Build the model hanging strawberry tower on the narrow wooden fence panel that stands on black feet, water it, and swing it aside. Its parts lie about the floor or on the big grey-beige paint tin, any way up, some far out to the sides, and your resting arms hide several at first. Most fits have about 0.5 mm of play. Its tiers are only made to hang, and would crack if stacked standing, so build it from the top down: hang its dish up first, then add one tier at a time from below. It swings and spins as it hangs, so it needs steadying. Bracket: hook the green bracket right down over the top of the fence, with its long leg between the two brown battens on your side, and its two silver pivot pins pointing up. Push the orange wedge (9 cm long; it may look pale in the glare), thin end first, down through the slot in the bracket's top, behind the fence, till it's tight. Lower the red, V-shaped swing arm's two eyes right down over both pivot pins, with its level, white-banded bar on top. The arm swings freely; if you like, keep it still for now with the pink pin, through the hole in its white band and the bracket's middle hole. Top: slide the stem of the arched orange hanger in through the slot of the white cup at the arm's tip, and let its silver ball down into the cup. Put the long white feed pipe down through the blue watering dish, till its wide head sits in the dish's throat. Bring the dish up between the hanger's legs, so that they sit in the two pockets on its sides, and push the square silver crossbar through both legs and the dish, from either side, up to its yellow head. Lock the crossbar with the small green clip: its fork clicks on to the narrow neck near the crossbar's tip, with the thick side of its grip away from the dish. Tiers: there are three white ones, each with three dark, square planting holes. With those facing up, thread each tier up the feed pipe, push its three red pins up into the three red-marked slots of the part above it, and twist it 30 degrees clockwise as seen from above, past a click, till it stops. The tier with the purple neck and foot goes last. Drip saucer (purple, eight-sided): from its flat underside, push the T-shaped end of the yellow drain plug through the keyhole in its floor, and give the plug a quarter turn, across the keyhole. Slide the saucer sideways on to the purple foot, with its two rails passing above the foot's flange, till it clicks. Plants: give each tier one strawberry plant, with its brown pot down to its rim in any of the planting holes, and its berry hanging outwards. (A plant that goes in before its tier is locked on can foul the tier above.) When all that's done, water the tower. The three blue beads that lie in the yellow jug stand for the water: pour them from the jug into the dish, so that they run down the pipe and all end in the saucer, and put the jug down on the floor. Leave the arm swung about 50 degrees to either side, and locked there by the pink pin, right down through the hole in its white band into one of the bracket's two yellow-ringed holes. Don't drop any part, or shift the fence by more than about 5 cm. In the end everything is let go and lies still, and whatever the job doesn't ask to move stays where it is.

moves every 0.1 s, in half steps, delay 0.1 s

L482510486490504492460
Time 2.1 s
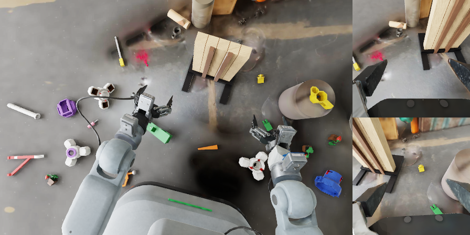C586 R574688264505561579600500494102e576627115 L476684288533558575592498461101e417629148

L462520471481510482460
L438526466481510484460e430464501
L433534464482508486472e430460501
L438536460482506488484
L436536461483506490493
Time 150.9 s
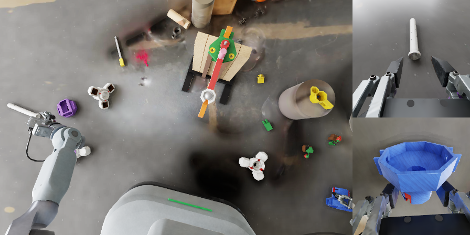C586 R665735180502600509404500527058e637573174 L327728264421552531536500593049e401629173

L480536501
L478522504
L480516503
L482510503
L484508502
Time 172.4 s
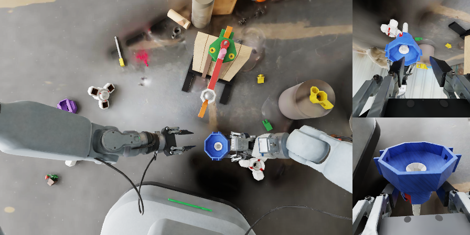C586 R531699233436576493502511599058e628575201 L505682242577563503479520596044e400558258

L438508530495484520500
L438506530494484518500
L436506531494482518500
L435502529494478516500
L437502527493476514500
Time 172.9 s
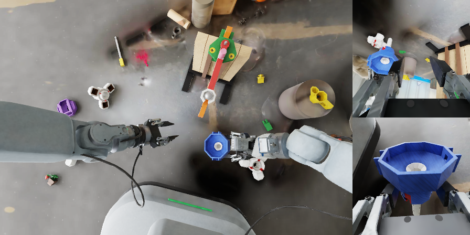C586 R531699233436576493502511599058e628575201 L489685250564576511461520590044e394550252

L435500527491474515500
L435498527493474512500
L435496527494470510500
L432498524492468508500
L435496521491466504500
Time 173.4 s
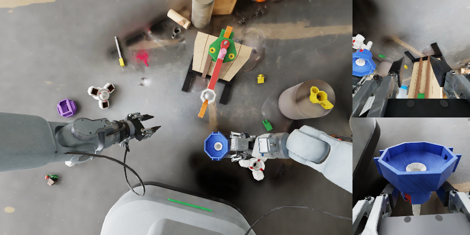C586 R531699233436576493502511599058e628575201 L471685257550584520437520575044e385545243

L436494523493464504500
L437496518494462501500
L440496517494460500500
L442498515495460495500
L449496517496462493500
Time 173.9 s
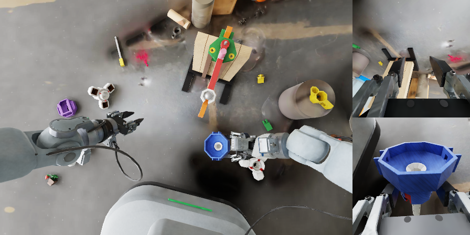C586 R531699233436576493502511599058e628575201 L455684263540586530415523548044e374544229

L450500515496460493500
L451500519500462492500
L454502516499462488500
L456504515499462488500
L459506517501462487500
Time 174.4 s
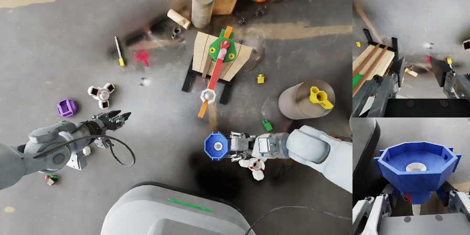C586 R531699233436576493502511599058e628575201 L443684266535584542407532516044e369545218

L462506514500464485500
L475506506500480492500
L480506509502482493500
L482504511503478489500
L479506507501478489500
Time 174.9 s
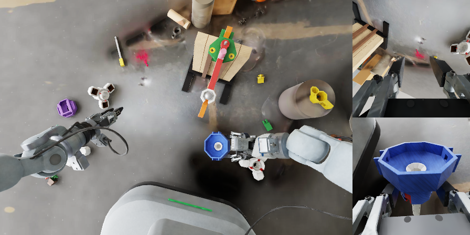C586 R531699233436576493502511599058e628575201 L436685270532580551409541493044e368547215

L485504506501488496500
L489504507501490496500
L490504509502486493500
L488506509502484491500
L487506507502484491500
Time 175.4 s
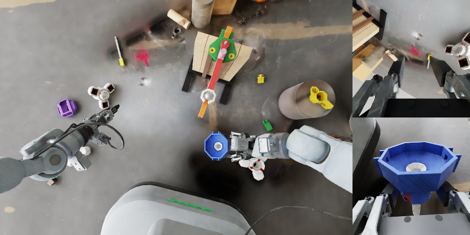C586 R531699233436576493502511599058e628575201 L433687271530577556414547481044e366550212

L487504507502486493500
L493502504500494498500
hold
hold
hold
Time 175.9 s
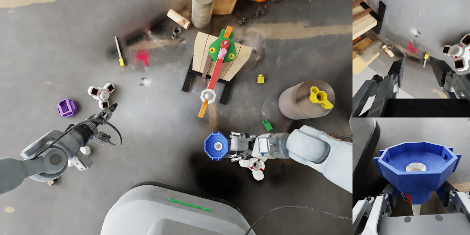C586 R531699233436576493502511599058e628575201 L431687272529576558417550475044e365553210

L490504509502486491500
L480510518506470482500
L474516519505466480500
L473518517505466480500
L475514523507466480500
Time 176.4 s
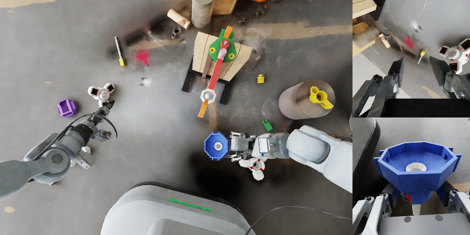C586 R531699233436576493502511599058e628575201 L428689275526571566430560462044e364560204

L477516522507466478500
L478516526507466478500
L478518526507468478500
L482518525509468477500
L480518526509468477500
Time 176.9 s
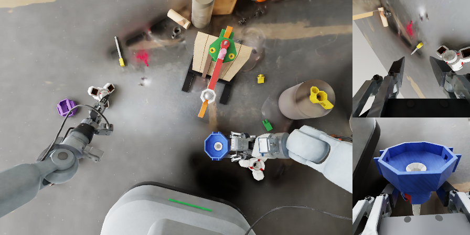C586 R531699233436576493502511599058e628575201 L423693281518562576458575449044e364575190

L482520527507468478500
L481518530509468477500
L485518529508468475500e535576442
L482522527506468476500
L483522529508468473500
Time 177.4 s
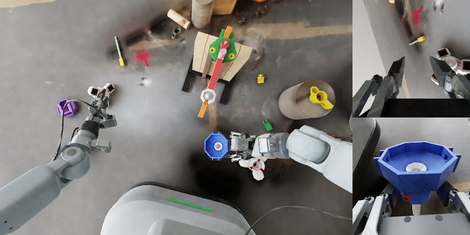C586 R531699233436576493502511599058e628575201 L420698287509555583487583446044e369592177

L485522531508470473500
L487524528506470474500
L489522530508470475500
L491522529508472473500
L490526527505472472500
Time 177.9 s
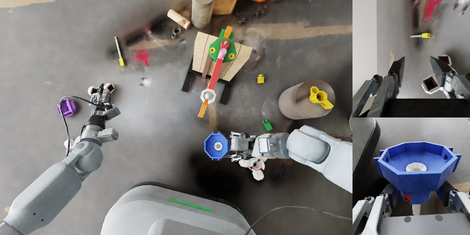C586 R531699233436576493502511599058e628575201 L417703294498549587522585452044e381609169

L489522530508472473500
L495524530507472471500
L495526528505472472500
L495522530505472472500
L499524529507472469500
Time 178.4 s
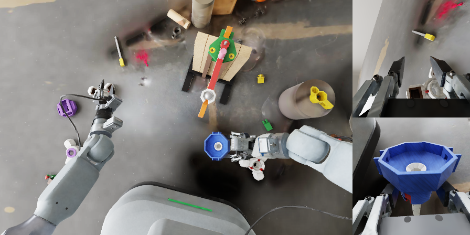C586 R531699233436576493502511599058e628575201 L416710301488546588557576468044e395623167

L501524529507474469500
L501526527505474470500
L501524529505474470500
L506524530505476470500
L506524530504476468500
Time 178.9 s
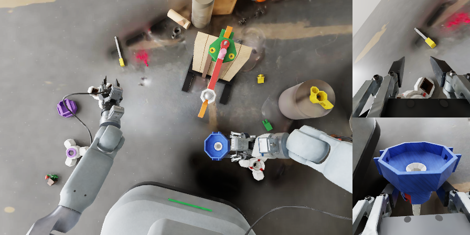C586 R531699233436576493502511599058e628575201 L417716308481547586581557487044e409633169

L507524527504476468500
L509522529506476467500
L511522528504478468500
L511522526504478468500
L511518526505480470500
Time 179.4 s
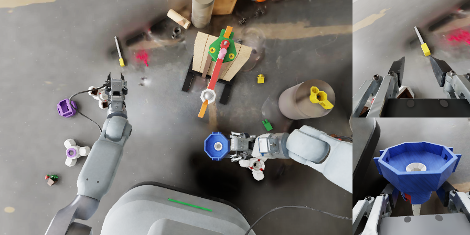C586 R531699233436576493502511599058e628575201 L420722315478549584595530508044e422640174

L511518520504484474500
L508512516503486479500e506504523
L504508507501492487500e490498517
L506504509500496494500
L508508508499492490500
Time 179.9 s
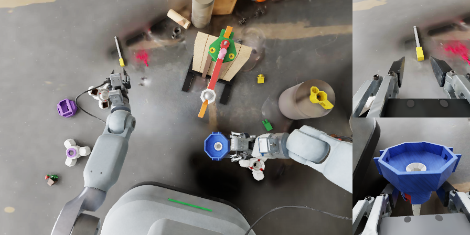C586 R531699233436576493502511599058e628575201 L422725320477551583597512520044e426641179

L511508512501492487500
L507508511503492487500e496500517
L504510509502492485500e492498517
L505506505500496494500
L503502503
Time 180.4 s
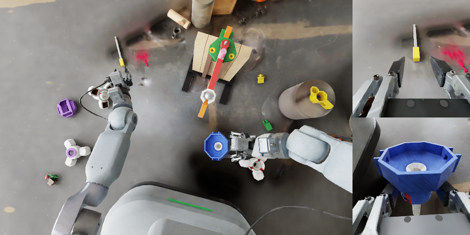C586 R531699233436576493502511599058e628575201 L424727322477553582596501526044e427642182

hold
hold
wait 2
L499518513500500498491
L492536527500500498491
L487544530498500500494
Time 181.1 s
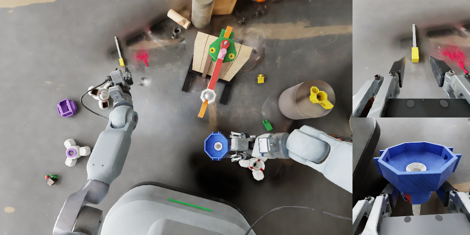C586 R531699233436576493502511599058e628575201 L424728323477553582596500527042e428642184

L488542524
L492534517e496496542
L494526516e493494537
L492518517
L493512514
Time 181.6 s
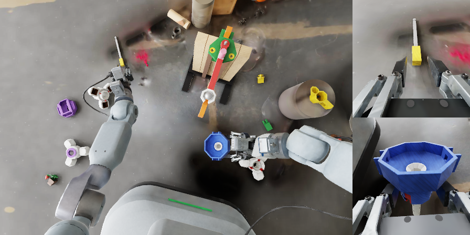C586 R531699233436576493502511599058e628575201 L422736330477553582596500527036e429642196

L495510512
L497510511
L497508511
L497510511
L498508507e492494518
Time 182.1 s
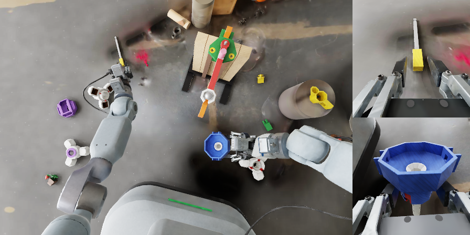C586 R531699233436576493502511599058e628575201 L421738333477553582596500527036e430641201

L499506504e489494513
L499502502500502500464
L498500500500500500464
L496500499500500500475
L498500499500500500485
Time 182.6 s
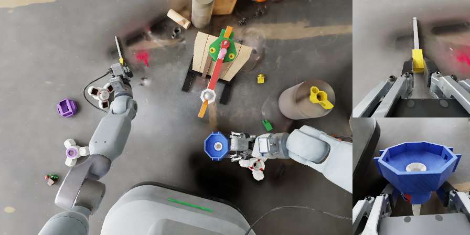C586 R531699233436576493502511599058e628575201 L421739334478553582596500526015e429640204

L498500499500500500485
L498500499500500500485
hold
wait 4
R496466524505506513490 L500470500
R492430548510514524490 L500440500
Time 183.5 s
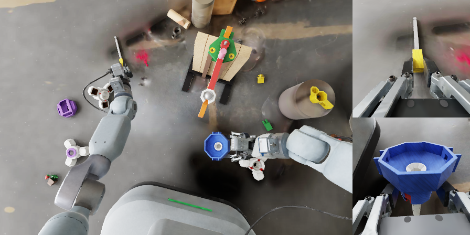C586 R531698234434575494502510599058e628575200 L420739334478554581596500526015e428640202

R492418572511520528490 L507404496507510496490
R486418582514518530490 L515386488512522491490
R487446580512516524490 L513404470512524491490
R489472571509516520490e496528493 L517422463511524493490
R485482564507514521490e493536498 L522436457509522494490
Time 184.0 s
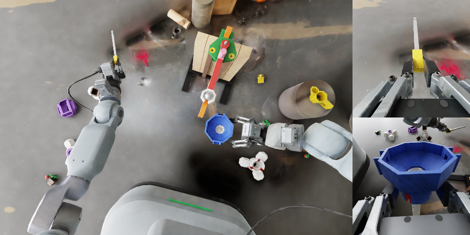C586 R527681251419558511516502599058e631574195 L422718329491550586599494513015e413637187

R491490539505508511490 L510460475505512497490
R488500540505508511490 L512462474507514496490
R474504552506510517490 L519452462509520494490
R469508564509512518490 L511448448507522496490
R485506539504508509490 L509466469506514499490
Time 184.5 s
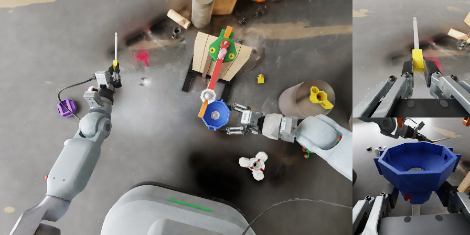C586 R522679263413544522524500597058e628582197 L426707320508544589599489496015e402630175

R476498529504508507490 L510468468506514499490
R457490534504508509490 L518458456506520499490
R441486536505506511490 L515452447506522499490
R465490523504504507490e486530502 L512470468506514499490
R490496509e497520488 L512472466504514501490
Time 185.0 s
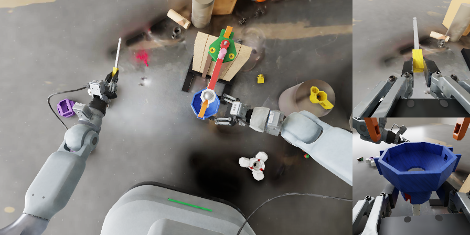C586 R513678272411536529530498595058e623588201 L429698309523540589597488480015e392621167

L519462452504520501490
L519454444506524500490
L512472466504514499490
L510474466502514501490
L519464454504522501490
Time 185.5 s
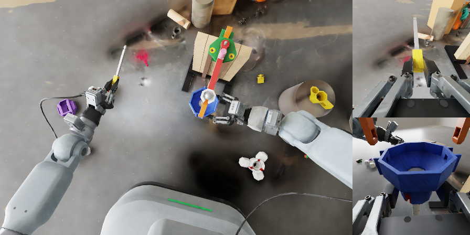C586 R512677272411535529531498595058e623590200 L433690299536537586593489465015e385611162

L519458444507526502490e472452478
L521460443505526503490e474452478
L522460443503526503490
L522458447503524503490
L523460447503524505490
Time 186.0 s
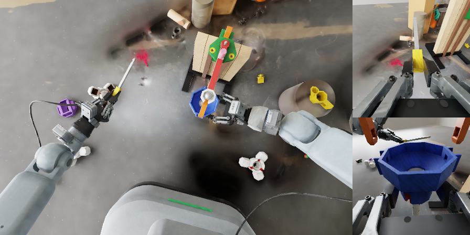C586 R512677272411535529531498595058e623590200 L438680285554534577583492445015e378599158

L525460444501528506490
L523464451501524504490
L522466455501524506490
L528466449501526506490
Re500508492 L531460451500528508490
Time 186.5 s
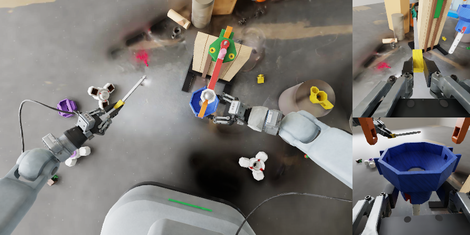C586 R512677272411535529531498595058e623590200 L444671272569537563569497427015e372586158

Re500508492 L535462450498528509490
L540462455498530509490
L544466456498530509490
L527478475500518506490e495482505
L529482482499516504490
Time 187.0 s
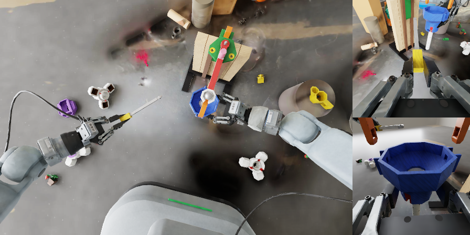C586 R512677272411535530531498595058e623591199 L453663260579543544549500413015e367575161

L533484483498518507490
L538480486500518506490
L523488492499510504490
L518494497499508502490
L521496501499508502490
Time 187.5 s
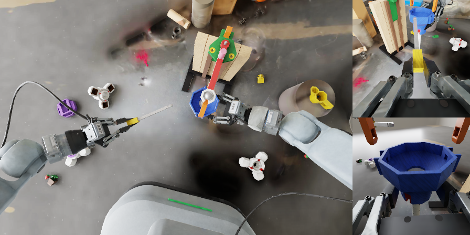C586 R512677272411535530531498595058e623591199 L460660257582547534538500408015e366572165

L521494503500508502490
L519496503500506502490
L516498504499504502490
L517496502499504502490
L517496502500506502490
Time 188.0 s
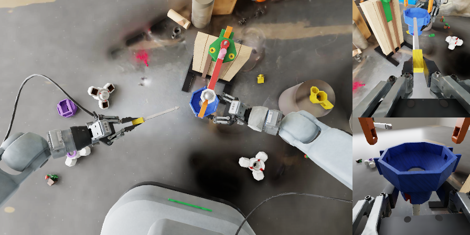C586 R512677272411535530531498595058e623591199 L464659257582549528532500405015e364572171

L515496502
L507498502
hold
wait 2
R500496498496500501490
R500494494493500504490
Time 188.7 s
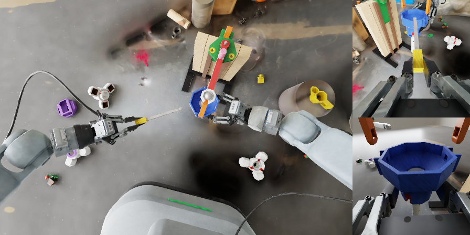C586 R512678272411535529531499595058e623591199 L467659257583550526530500405015e364571173

R499488496
R500486500
R498484500
R499482502
R499482502
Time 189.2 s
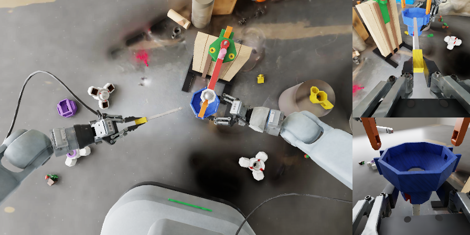C586 R513676271411535528531502595058e624590198 L467659257583550526530500405015e364572173

R499482502
R496488501
R496492501
R498496500
R499496502
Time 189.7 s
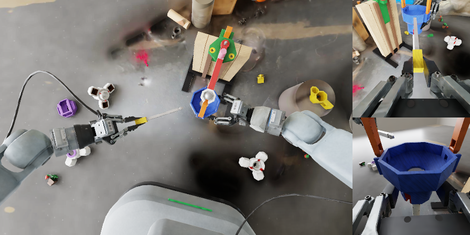C586 R512674271411535528531502595058e625589198 L467659257583550526530500405015e364572173

R499496502
R499496502
R499496502
R499496502
R498496500
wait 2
R500492500
R500484500
R500478502
R500478500
R500486500
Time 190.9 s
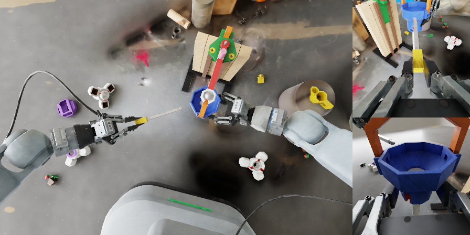C586 R513671272411535528531501595058e625587197 L467659257583550526530500405015e364572173

R498494500
hold
hold
R500498500500512500490 L500494498499500504490
R500498502500524500490 L501488498500500506490
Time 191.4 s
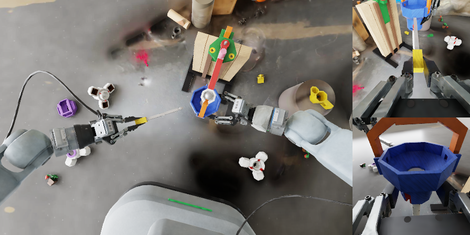C586 R513669272411535530533501595058e626587196 L467659257582550526530500405015e364572173

R496502491500518500490 L503486497
R493502489498520500490 L503494497
R497502495498528500490
R496502491498530500490
R494500491500530502490
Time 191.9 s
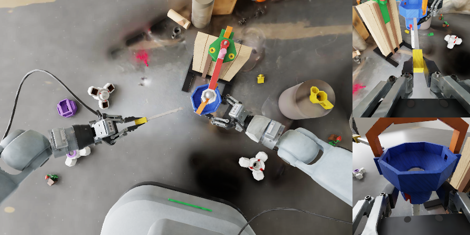C586 R513669274421535550554501584058e628588190 L467657257581552526530501405015e364571172

R496500491500530502490
R493500489499530502490
R494498491498530500490
R492498494498530500490e488538478
R492498494499530502490e483544482
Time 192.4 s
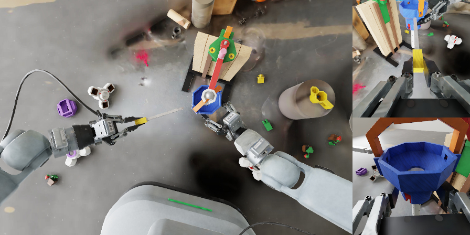C586 R514669274439536571576500565058e627593186 L467657257581552526530501405015e364571172

R492498494499530504490
R492500494500530502490
R492500494500530500490
R492500494499530502490
R492498494500530502490
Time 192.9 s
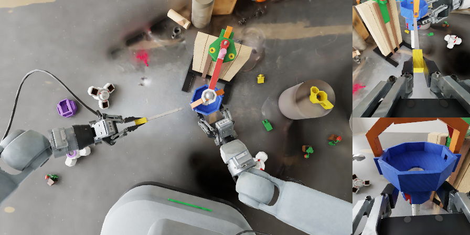C586 R515669274462535585591500541058e622604184 L467657257581552526530501405015e364571172

R490500494500518500490
R490500494
Re499504490
hold
hold
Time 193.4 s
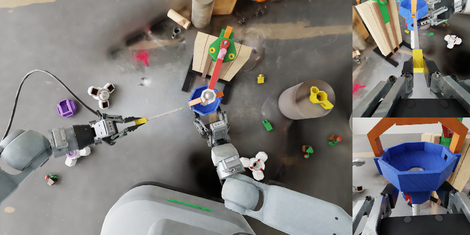C586 R514669274471535589595501530058e617610184 L467657257581552526530501405015e364571172

hold
hold
hold
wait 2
L505500503
L510500506
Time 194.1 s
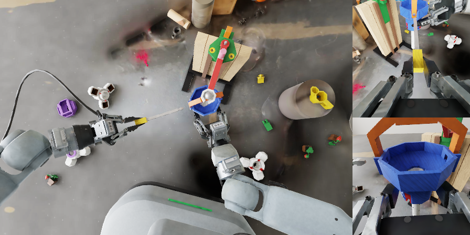C586 R514669274471535589595501531058e617611184 L467657257581552526530501405015e364571172

L514498507
L514498507
L516498506
L516498506
L518498506
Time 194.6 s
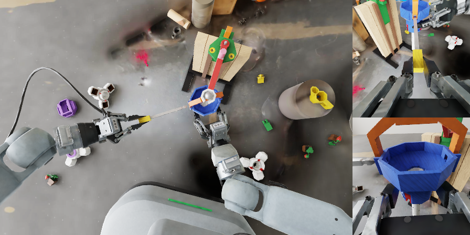C586 R514669274471535589595501531058e617611184 L470657258581552526530501405015e363571176

L516500506
L516500504
L516498504
L511498503
L509498504
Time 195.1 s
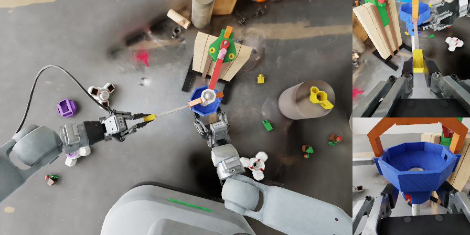C586 R514669274471535589595500531058e617610184 L474657259581552526530501405015e363571180

L512500505
L509500504
L504498501
hold
hold
